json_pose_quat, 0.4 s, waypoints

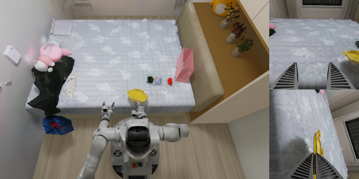R 406 -8 128, 87 25 -43, 48 -20 85, 3. L 361 259 210, 87 0 -50, 1 -100 1, 86. Camera -153 39 1501, 46 -2 -89, -2 -100 2
{"right": {"position": [0.406, -0.008, 0.128], "rotation": [0.244, 0.613, 0.582, 0.475], "gripper": 0.003}, "left": {"position": [0.361, 0.259, 0.210], "rotation": [0.002, 0.866, 0.004, 0.500], "gripper": 0.086}}

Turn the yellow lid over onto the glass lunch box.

{"right": {"position": [0.397, -0.012, 0.138], "rotation": [0.251, 0.611, 0.593, 0.460], "gripper": 0.000}, "left": {"gripper": 0.087}}
